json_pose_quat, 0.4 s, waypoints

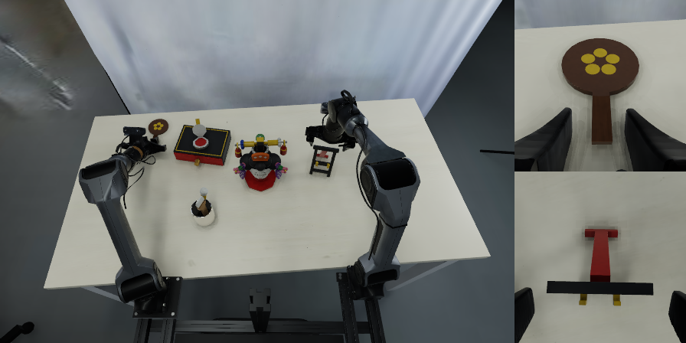R 417 -254 148, 20 -5 -98, -26 -97 0, 99. L 574 395 24, 86 -10 -51, -13 -99 -1, 37. Camera -161 4 934, 53 -2 -85, -5 -100 -1
{"right": {"position": [0.417, -0.254, 0.148], "rotation": [0.013, 0.986, -0.129, 0.102], "gripper": 0.099}, "left": {"position": [0.574, 0.395, 0.024], "rotation": [0.028, 0.866, -0.056, 0.497], "gripper": 0.037}}

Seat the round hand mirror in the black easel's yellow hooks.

{"right": {"position": [0.417, -0.254, 0.147], "gripper": 0.100}, "left": {"position": [0.593, 0.391, 0.015], "rotation": [0.029, 0.866, -0.054, 0.496], "gripper": 0.036}}
